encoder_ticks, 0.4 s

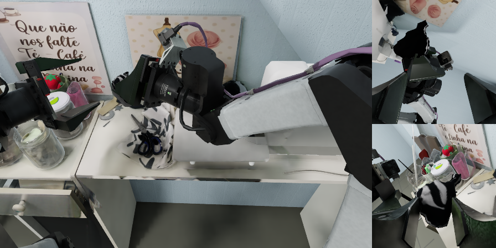R joints 41 101 55 49 -17 31, 343 161 226, 52 85 4, 74 -43 -51, 46. L joints 36 63 37 3 69 -90, 295 230 266, 81 -57 -14, 33 23 92, 86. Camera -98 9 558, 70 3 -71, 3 -100 -1
2517,3202,2671,2603,1850,2403,46,2453,2765,2468,2079,2835,1023,86

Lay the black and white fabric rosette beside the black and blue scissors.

2547,3289,2868,2282,1878,2224,0,2565,2658,2512,1906,2841,1142,87
